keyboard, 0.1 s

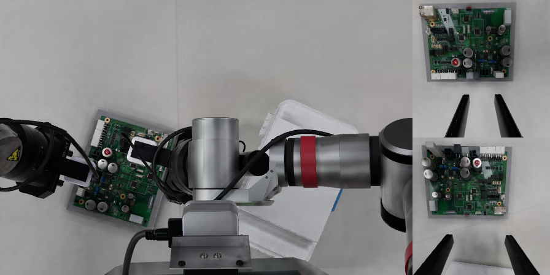R -41 1105 115, -23 97 8, 28 -1 96, 86. L -259 1119 119, 26 96 -6, -28 1 -96, 41. Camera 1175, 0 99 15, 100 0 0

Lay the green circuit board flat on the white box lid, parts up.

R> d1 f2 s1
